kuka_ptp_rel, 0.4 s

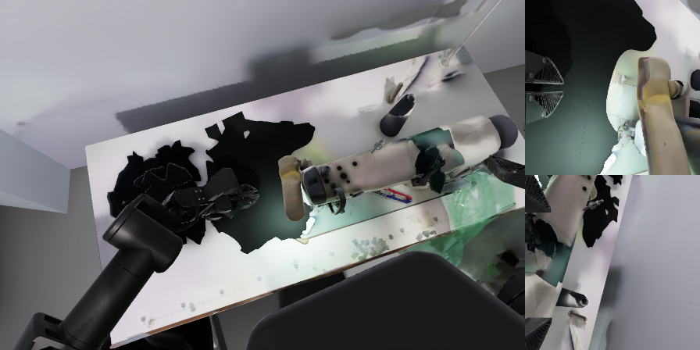R joints 33 -23 -78 -154 -18 74 80, 261 -430 323, 73 33 -59, 39 -92 -4, 108. L joints -23 42 -51 -111 12 35 -41, 369 9 34, 9 -72 -69, -99 -12 -1, 11. Camera 157 47 823, 31 -10 -95, -30 -95 0

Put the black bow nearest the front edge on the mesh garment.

L: PTP_REL {A1 -0.17, A2 -0.12, A3 0.08, A4 0.26, A5 0.25, A6 0.03, A7 -0.44}
L: GRIP(30.2)
